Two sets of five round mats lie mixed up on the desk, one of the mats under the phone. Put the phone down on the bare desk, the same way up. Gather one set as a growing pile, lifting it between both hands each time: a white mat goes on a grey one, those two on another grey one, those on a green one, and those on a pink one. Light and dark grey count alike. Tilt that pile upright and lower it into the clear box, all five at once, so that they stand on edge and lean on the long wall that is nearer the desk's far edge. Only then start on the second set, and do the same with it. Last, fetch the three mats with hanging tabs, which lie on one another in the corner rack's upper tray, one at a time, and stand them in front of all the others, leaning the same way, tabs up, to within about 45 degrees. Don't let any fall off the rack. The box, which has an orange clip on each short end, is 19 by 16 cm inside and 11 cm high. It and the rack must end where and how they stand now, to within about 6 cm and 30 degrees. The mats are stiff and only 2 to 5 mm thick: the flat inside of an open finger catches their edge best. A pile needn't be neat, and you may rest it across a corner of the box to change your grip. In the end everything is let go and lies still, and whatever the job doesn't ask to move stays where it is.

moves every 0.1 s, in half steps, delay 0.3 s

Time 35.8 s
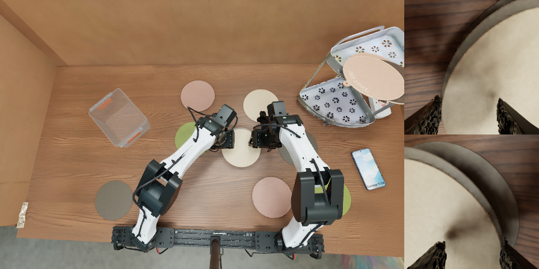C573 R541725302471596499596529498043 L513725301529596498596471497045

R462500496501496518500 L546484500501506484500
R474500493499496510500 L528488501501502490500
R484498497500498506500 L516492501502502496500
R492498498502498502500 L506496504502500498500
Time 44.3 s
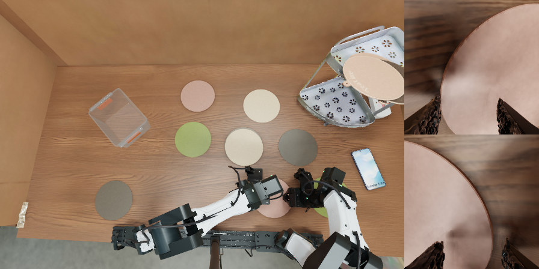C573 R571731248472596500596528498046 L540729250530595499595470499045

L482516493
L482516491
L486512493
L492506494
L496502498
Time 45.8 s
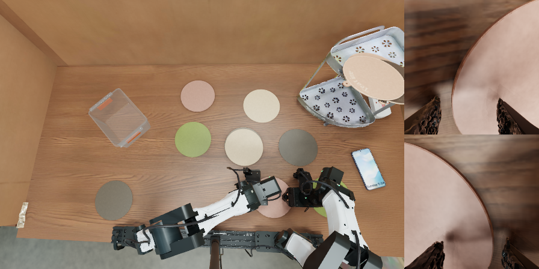C573 R570732248473596500596527496046 L538732249527596498596473500045

R474510497500498506500 L528512497498502496500
R468508498503498512500 L534510496498502494500
R460506496503498518500 L538510496497504490500
R452504496503500524500 L542508496495506488500
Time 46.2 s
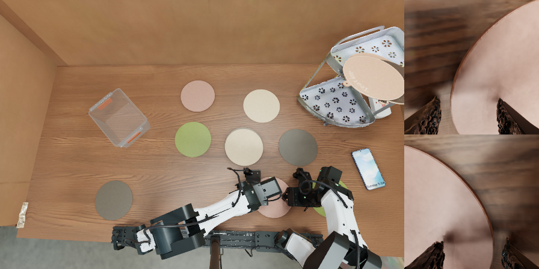C573 R570732248476597499597524496046 L539732249528596499596472500045

R444498499504500530500 L548492494495506484500
R436492499506500536500 L554476491495508480500
R434486505508500538500 L564448489497508474500
R430478508510500540500 L573422488496510470500
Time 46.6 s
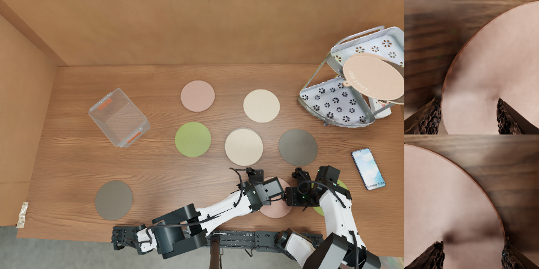C573 R570732249476597500597524496046 L542731249530595500595470499045

R432470509510500540500 L571406488498510470500
R435462513512502537500 L573390488498510468500
R435454521514504533500 L570386492500510464500
R433446529516506533500 L564384497500510462500
R416442532512510533500 L544380502500512462500
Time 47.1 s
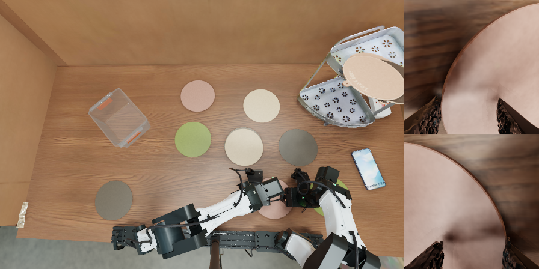C573 R568731247472596498596527495047 L540731249527596498596473500045

R397440531510514536500 L526382505500514462500
R373452531508516538500 L506396508500516462500
R357464527504516542500 L496410506500516462500
R347468528502516544500 L486422507498518462500
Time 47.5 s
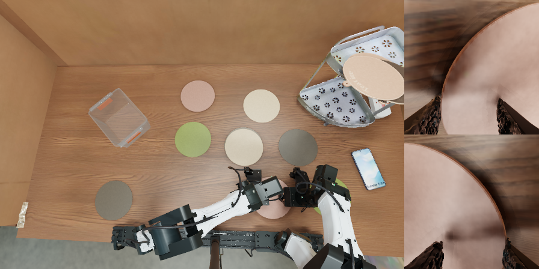C573 R564726249475597499597525497047 L536727250526596499596474500045

R341468528500514544500 L484428505498518460500
R337466526498514544500 L480430505498520460500
R333464525496512544500 L478432503498522460500
R329462523492510542500 L472434501498526460500
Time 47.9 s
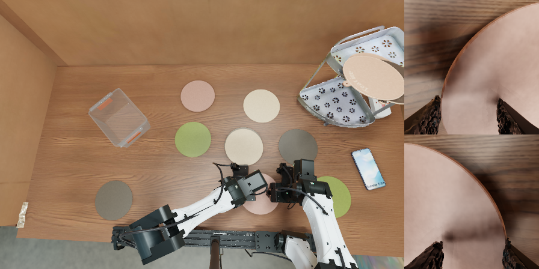C573 R550724253476597501597525497047 L522725254527596501596473500045

R325460525490508541500 L466436504498528460500
R313456532492506538500 L454438508500528458500
R304452536496504536500 L445440513502528458500
R296450535496502536500 L438444511502530460500
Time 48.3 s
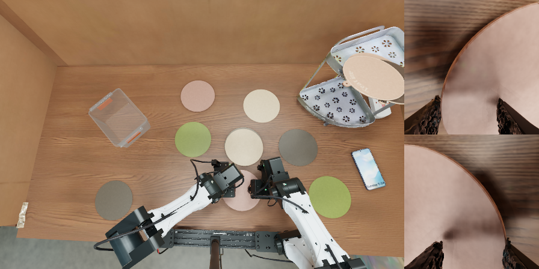C573 R529725257473596501596527496047 L502726257526596499596474500045

R293448533496502534500 L438450511502530460500
R299448530498500532500 L443454513504530458500
R303446528498498532500 L449456515506530456500
R309446528500498532500 L455458518508530458500
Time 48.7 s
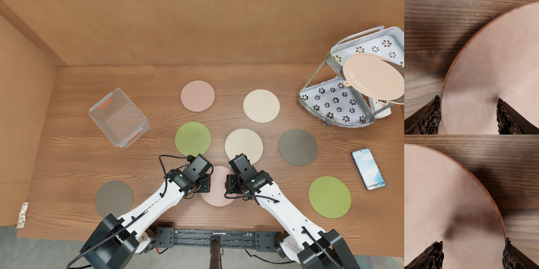C573 R509724260472596500596528497047 L481725261526596499596474501045

R311446526500498532500 L457460522510528457500
R315444524500496530500 L459462524510526457500
R317444519497494528500 L459464528510524457500
R327448519499494528500 L470470534512520457500
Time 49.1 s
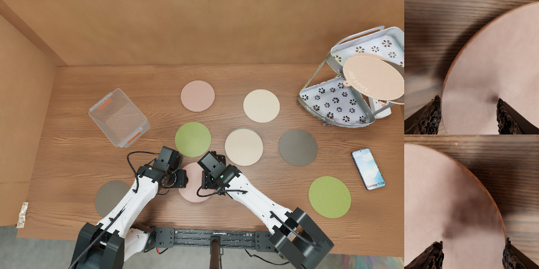C573 R488724264472596500596528497047 L460725265526596499596474501045

R337454518502494530500 L478474543514516459500
R360462513502494530500 L506482540514514459500
R380468506502492532500 L526490531512510459500
R418482504501494524500 L533498520510508465500
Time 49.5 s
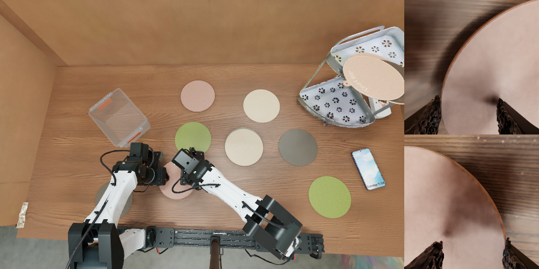C573 R469725268472596499596528497047 L442727267527596498596473502045

R446494505503494518500 L531500516511506473500
R482500505502496508500 L511498515509506486500
R514510507502500498500 L489500511506506498500
R528506501500500496500 L482492503504504496500
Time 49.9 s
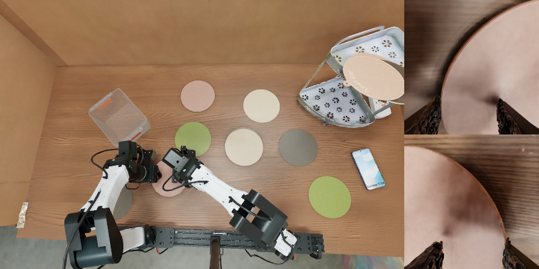C573 R464728269471596500596528497047 L436730269527596499596473501045

R540500498 L478482499502502496500
R528490503 L482480503
R512476509 L491482514506504498500
R503472516504500506500 L495482522510504497500
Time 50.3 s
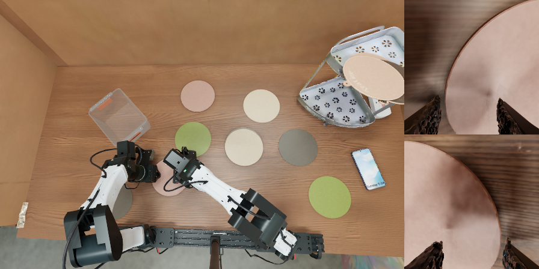C573 R467731267474597498597525496047 L434730268527596497596473501045

R503472518504500506500 L495482522510504497500
R503472518504500506500 L495482522510502497500
R503472518506500506500 L495482524510502499500
R501476514504500504500 L497484524510502499500
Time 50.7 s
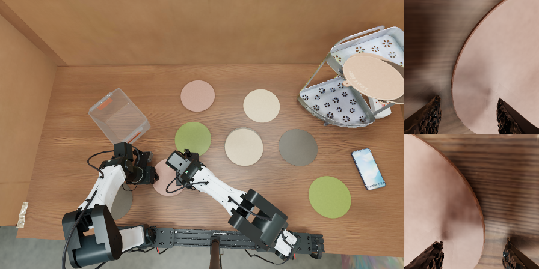C573 R468732266475597498597525497047 L434730267528596496596472501045

R500484508 L499486518508502498500
R500494504 L501490510506500498500
R496496504 L502494506
R496496504 L502496504
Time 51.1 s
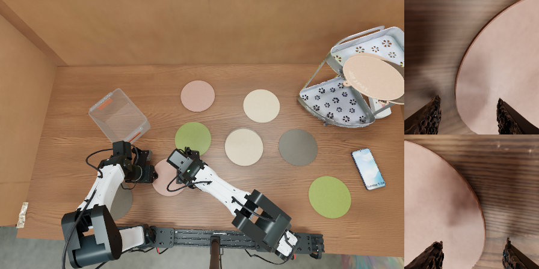C573 R469729268474596499596526497047 L433729269528596498596472499045

R496496504
R496496502
R494496504
R496498502
